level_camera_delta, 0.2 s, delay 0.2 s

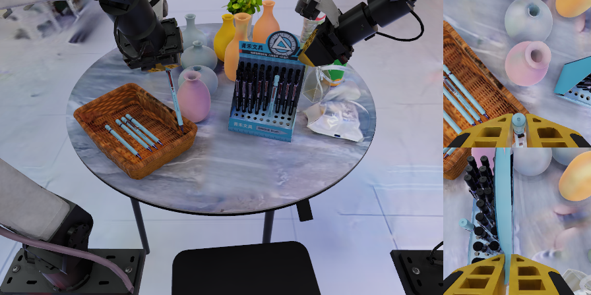R 164 318 567, -66 70 26, 30 -7 95, 1. L -107 304 518, 13 83 54, 98 -19 6, 8. Camera 493, -1 71 70, 100 1 0

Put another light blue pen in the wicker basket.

R503503501499502498499 L439509514471475493495
